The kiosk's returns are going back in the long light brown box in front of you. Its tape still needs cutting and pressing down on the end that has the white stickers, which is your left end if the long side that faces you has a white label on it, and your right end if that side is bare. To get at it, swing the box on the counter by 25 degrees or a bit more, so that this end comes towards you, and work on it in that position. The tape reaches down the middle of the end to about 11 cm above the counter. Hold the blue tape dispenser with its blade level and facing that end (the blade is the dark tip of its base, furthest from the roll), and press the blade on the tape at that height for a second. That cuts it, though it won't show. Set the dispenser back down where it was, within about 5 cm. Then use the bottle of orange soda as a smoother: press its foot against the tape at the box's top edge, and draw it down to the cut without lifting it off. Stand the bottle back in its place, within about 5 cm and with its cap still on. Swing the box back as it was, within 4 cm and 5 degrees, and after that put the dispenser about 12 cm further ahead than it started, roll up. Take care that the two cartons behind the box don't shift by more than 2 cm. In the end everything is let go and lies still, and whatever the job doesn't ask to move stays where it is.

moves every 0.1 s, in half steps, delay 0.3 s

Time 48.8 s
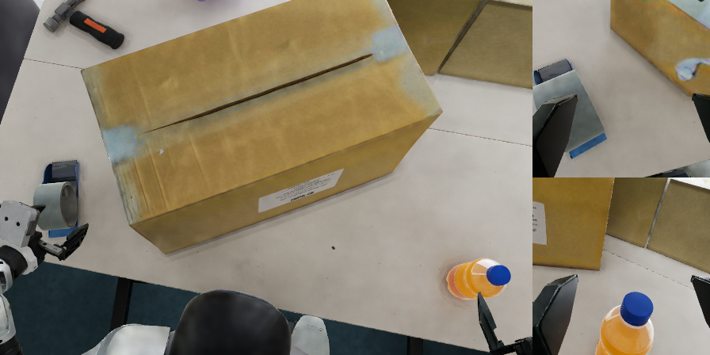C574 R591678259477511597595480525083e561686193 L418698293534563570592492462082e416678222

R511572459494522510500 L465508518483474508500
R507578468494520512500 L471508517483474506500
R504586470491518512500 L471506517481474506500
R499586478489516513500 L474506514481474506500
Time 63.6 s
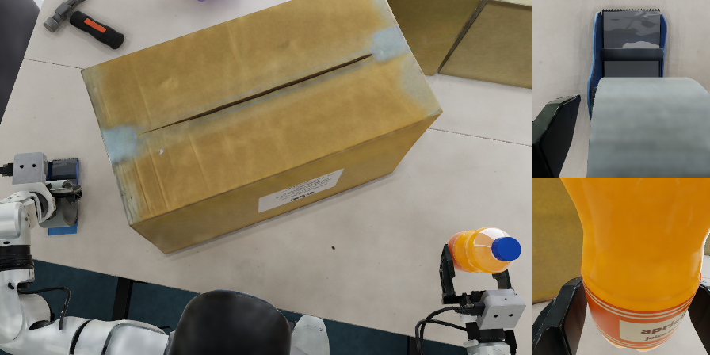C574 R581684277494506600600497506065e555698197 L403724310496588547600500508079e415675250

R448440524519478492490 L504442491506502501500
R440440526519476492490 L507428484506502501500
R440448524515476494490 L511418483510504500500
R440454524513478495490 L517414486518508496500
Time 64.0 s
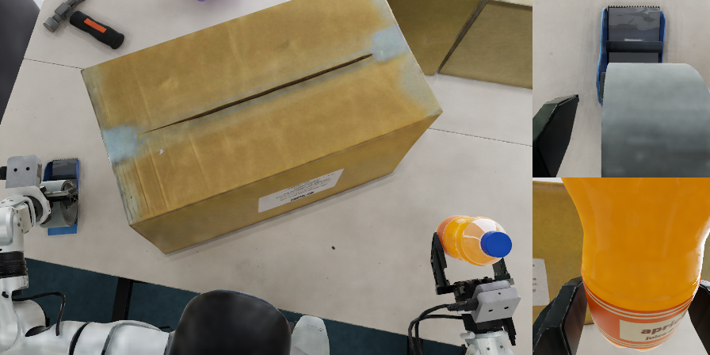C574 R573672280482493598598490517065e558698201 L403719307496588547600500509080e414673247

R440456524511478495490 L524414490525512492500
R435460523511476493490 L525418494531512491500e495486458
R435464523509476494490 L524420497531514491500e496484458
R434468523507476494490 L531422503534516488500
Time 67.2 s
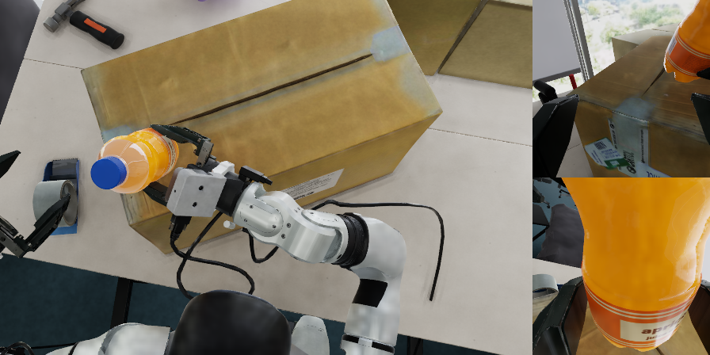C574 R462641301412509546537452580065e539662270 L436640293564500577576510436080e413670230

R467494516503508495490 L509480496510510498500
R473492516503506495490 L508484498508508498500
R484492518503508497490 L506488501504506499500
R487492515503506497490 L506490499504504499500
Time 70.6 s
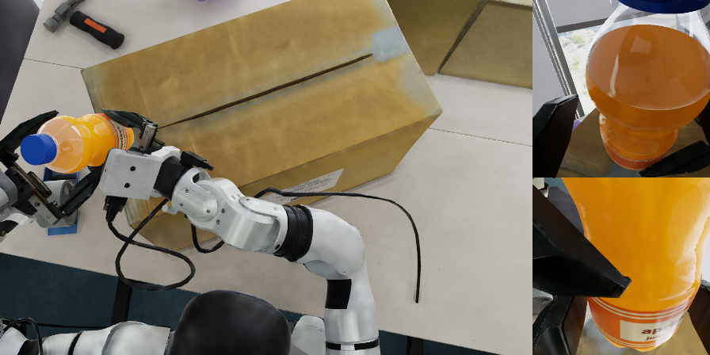C574 R448642306415517551538451579065e524655270 L449632301573490568568517429081e413667239

L502498500502502500460
L502498498502500500460
L498496500502498500460
L498496500502498500460
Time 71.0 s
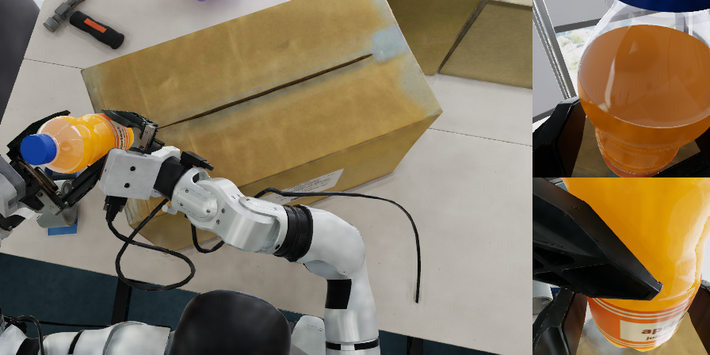C574 R448642306415517551538451579065e524655270 L451632302574490567567518428062e413666240

L498496500502498500460
L498496500
hold
hold
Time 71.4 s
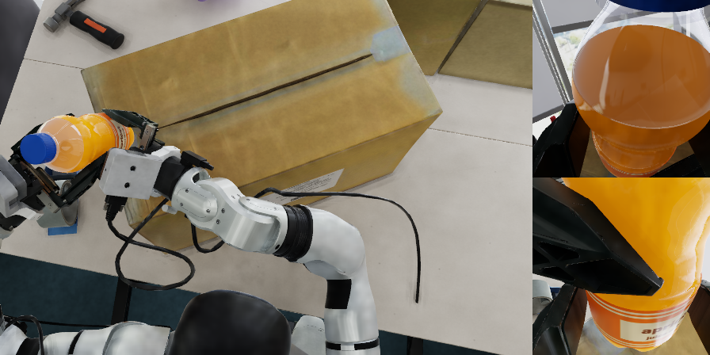C574 R448642306415516551538451579065e524655270 L452632302574490566567518428058e413666240

R500502500500500500518
R500502500500500500518
R514500491500500498515
R530504487 L501498496
R547502473 L501498496
R558502466
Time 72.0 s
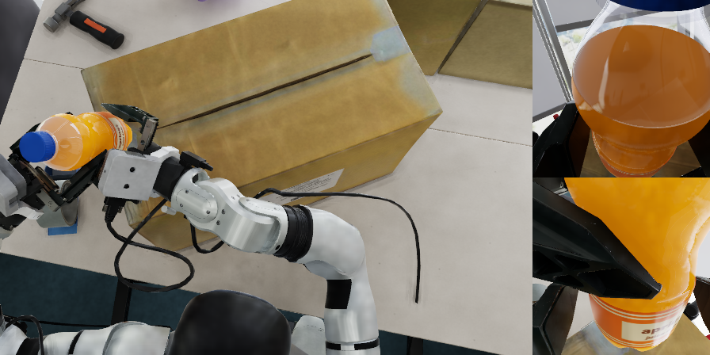C574 R448641306415514551538451578080e525655270 L451632303573490568568517429058e413666240

R556502465 L477496499502498489490
R546504467 L454496498501494479490
R526508480 L433500501500492471490
R512510491 L432504499499494469490
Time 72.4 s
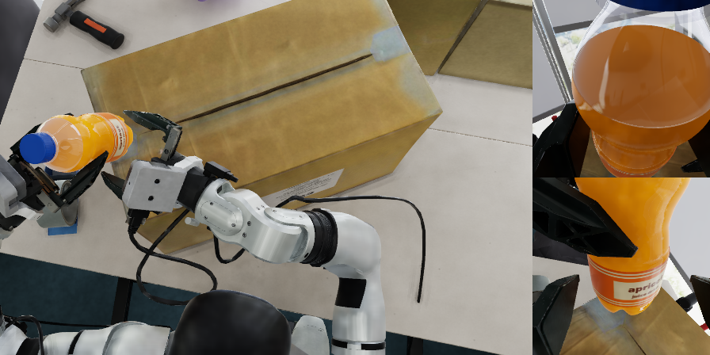C574 R457639302415514551539450578081e530655271 L451632302573489567568517429058e413667239

R504512501 L434512499497494470490
R503512505 L436518496497494470490
R503512505 L444532496491496469490
R503512505 L454540496487498470490
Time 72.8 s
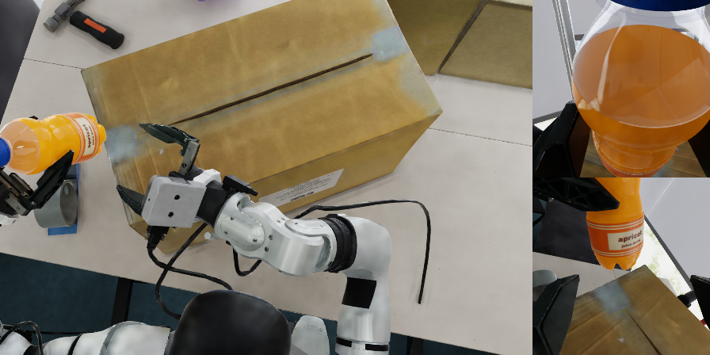C574 R461638298415515550538450578081e534656270 L439632302566478571574506433058e413671236

R503510503 L477530497489502480490
R500506502 L489530496489504480490e506528499
R500504500 L495532497487504478490e508532500
L496536499485504479490
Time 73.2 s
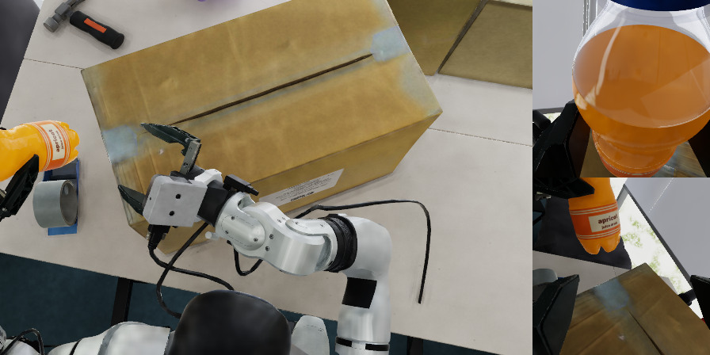C574 R461639298415515551538451578081e534656270 L427638302557469577578489438058e414677233

L504534501486506483490
L508526498490506484490
L510522498491506486490
L512518497491508488490
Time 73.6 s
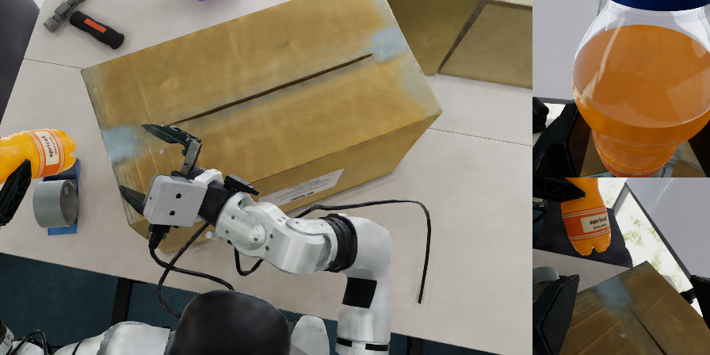C574 R461639298415516550537451579081e534656271 L423643302551467579576474440058e415682232

L514512497494508491490e507518511
L512512497494506491490e507520513
L510514498492504494490
L510518498490504494490
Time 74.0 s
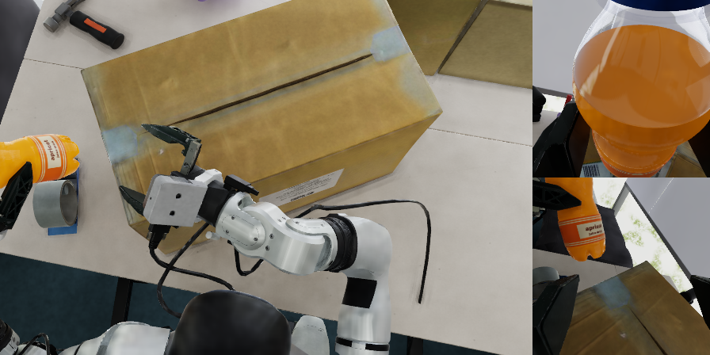C574 R461639298415516550537451579081e534656271 L422647302548466581573464442058e416684231

L513508495497506495490
L518502496500508498490
L518500496500508500490
L518498496500508502490
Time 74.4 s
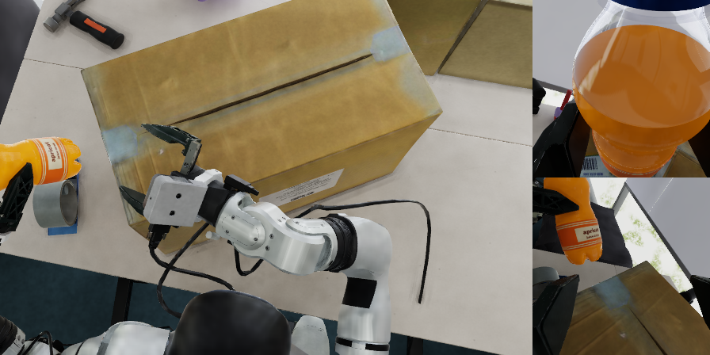C574 R461639298415516551537451579081e534656271 L421650302545467583571457444058e417687232

L518496496500508502490
L518496496500508502490
L514498497500506502490
L510500498
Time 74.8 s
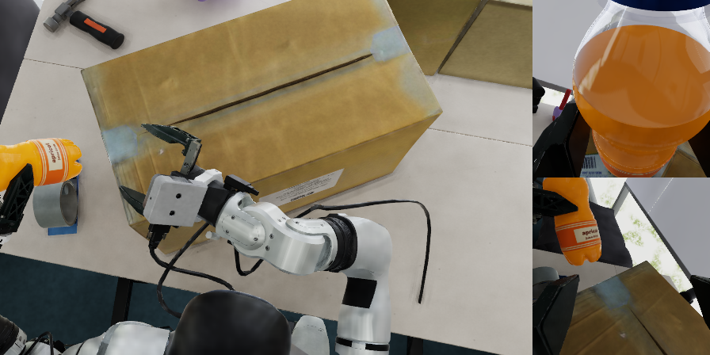C574 R461639298415516551537451579081e534656271 L422650302545467583571456444058e418688232

L504500501
hold
hold
hold
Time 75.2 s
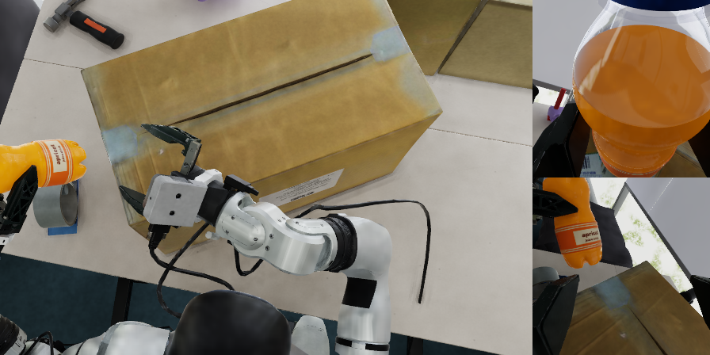C574 R461639298415516550537451579081e534656271 L423650302547467581569457442058e418687232

hold
L513504505
L530506507500500498490
L535504508
L530500507
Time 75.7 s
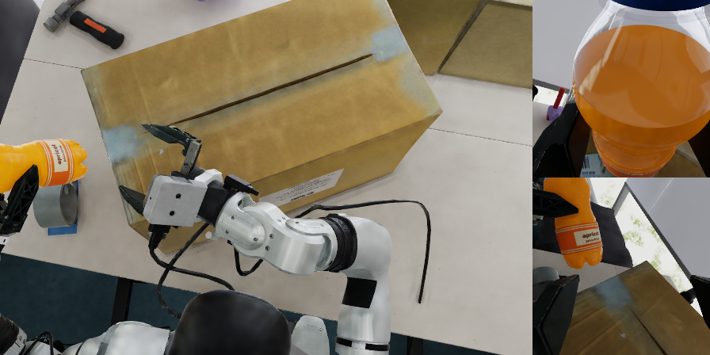C574 R461639298415516550537451579081e534656271 L424650302548467581569457442058e418688232

L522498507e509520521
L520498508e510520524
L518500506
L520504506
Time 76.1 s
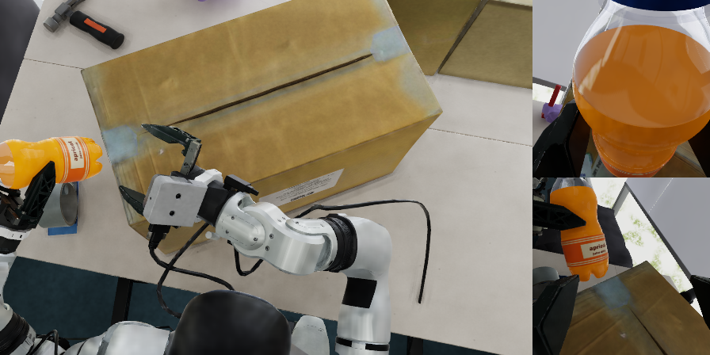C574 R461639298415516550537451579081e534656271 L429651303548467581569456442058e419690233

L517516504496500501490
L517530502494500499490
L515550503488498501490
L515566505484498502490e528536498
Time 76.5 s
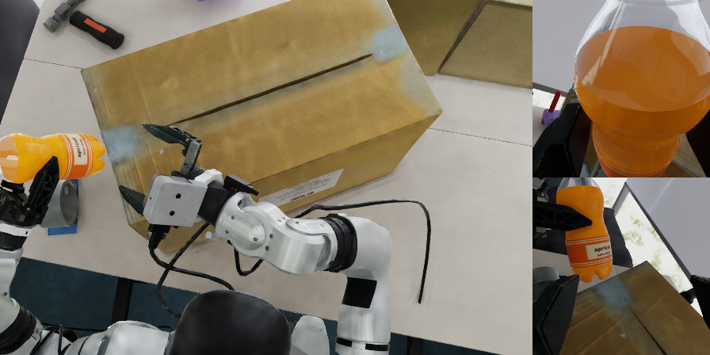C574 R461639298415516550537451579081e534656271 L430650304545464582570457443058e420693236

L516582507480496501490e536542494
L516590507478494501490
L518594506476494501490
L518590506480494501490
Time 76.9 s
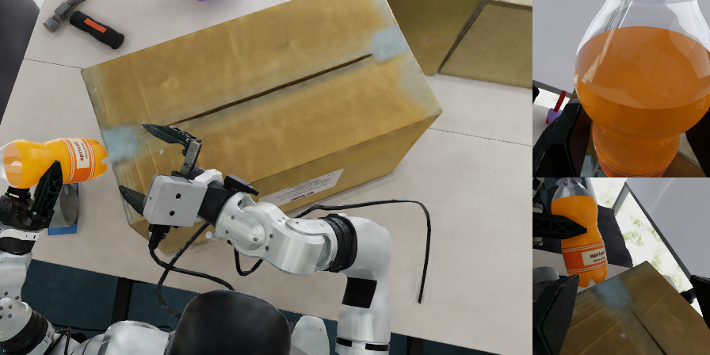C574 R461639298415516550537451579081e534656271 L429655304539463584570453447058e424697234

L518588506481496498490
L519588504479496499490
L519588504479496499490
L521582503481496498490
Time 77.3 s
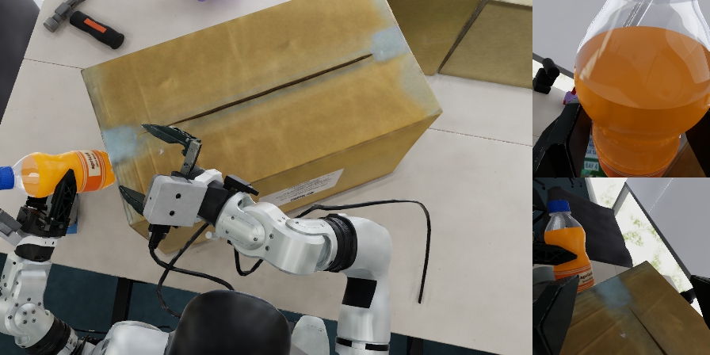C574 R461639298415516550537451579081e534656271 L428668304531470590573446457058e431704231

L521558503488500501490
L521550503488502501490
L521546503490504500490
L521546503489504498490
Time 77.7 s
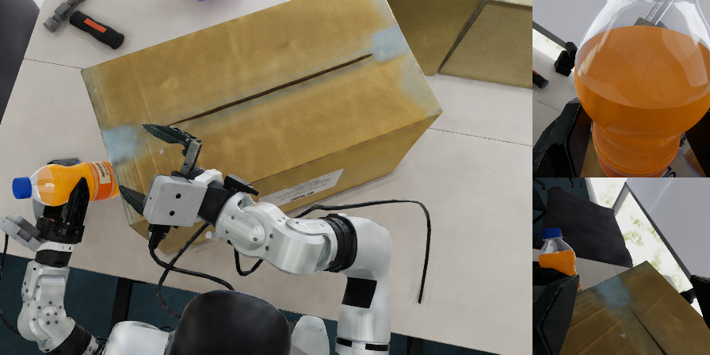C574 R461639298415516550537451579081e534656271 L428681305523478595574440468058e438707228

L521540503489504498490
L523530503491506498490
L523528503491506498490
L523526501493506497490
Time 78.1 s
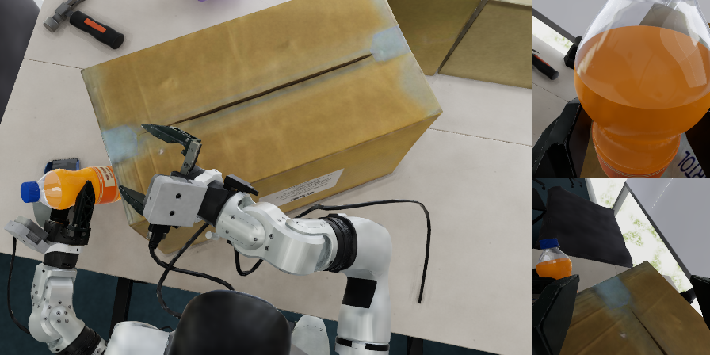C574 R461639298415516550537451579081e534656271 L427687305520481596575440472058e441709226

L521530501491506496490
L521530501491506496490
L523530503493506497490
L523524501493506497490
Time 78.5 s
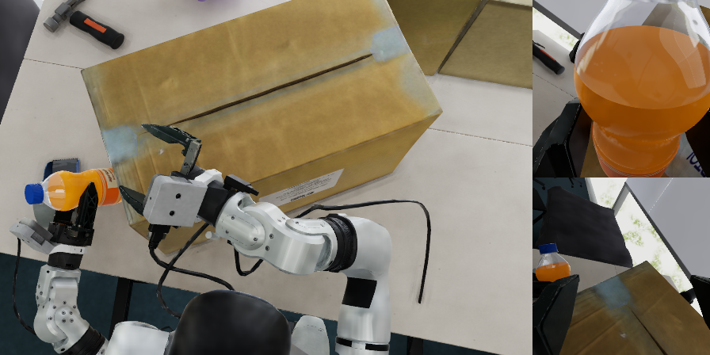C574 R461639298415516550537451579081e534656271 L427690305518483597575439475058e442709226

L523518503493508497490
L523514503495508497490
L523510503496508499490
L523508501498508498490
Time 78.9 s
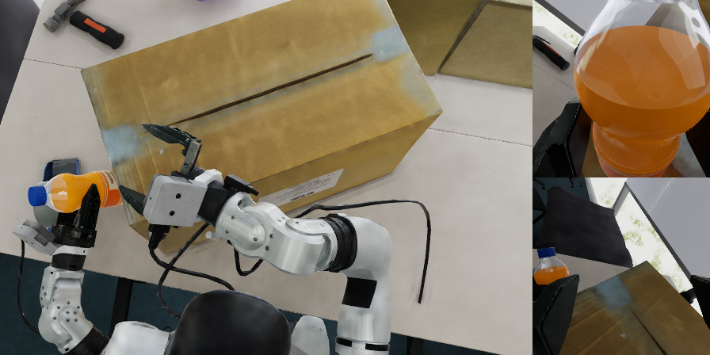C574 R461639298415516550537451579081e534656271 L427693305517484597575438477058e444709225

L521508501498508498490
L521506501498508498490
L519506502498508498490
L516506500498508498490
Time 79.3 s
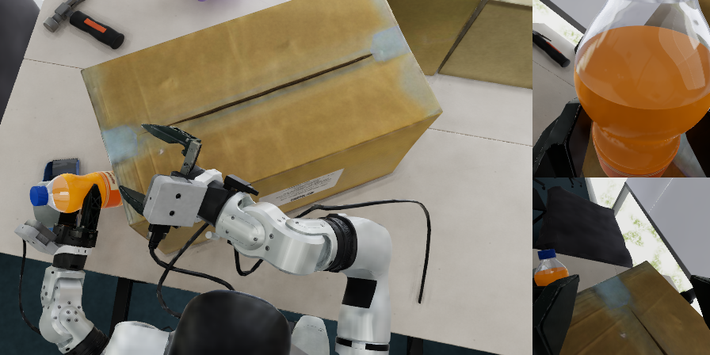C574 R461639298415516550537451579081e534656271 L428693305517485597574437477058e444709225

L516506500498506498490
L516506500498506498490
L516506500498506498490
L517506502498508498490
L515506501498508498490
L515506501498508498490
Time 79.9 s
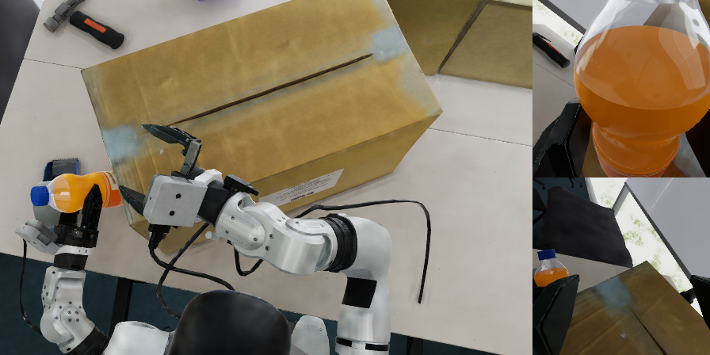C574 R461639298415516550537451579081e534656271 L428693305517485597575438477058e444709225

L515506501497506497490
L515506501497506497490
L515506501497506497490
L496496491498508500490
L477486479501508506490
L471452464508510517490
L469420456518506525490
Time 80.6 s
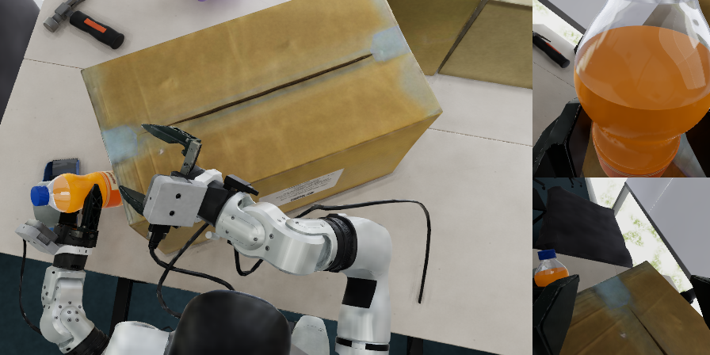C574 R461639298415516550537451579081e534656271 L428693305518485597575438477058e443709225

L475390454526502535490
L492380455527504539490
L503376458528504541490
L507376459528504541490
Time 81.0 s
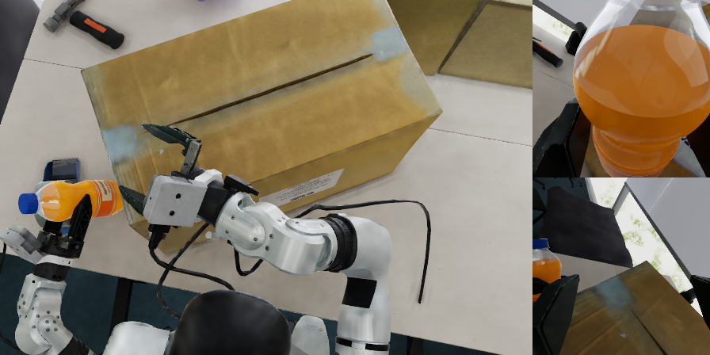C574 R461639298415516550537451579081e534656271 L426687299528487595578446469058e437705222

L510376465528506541490
L512374471528506541490
L516372482526506541490
L516372488525506539490
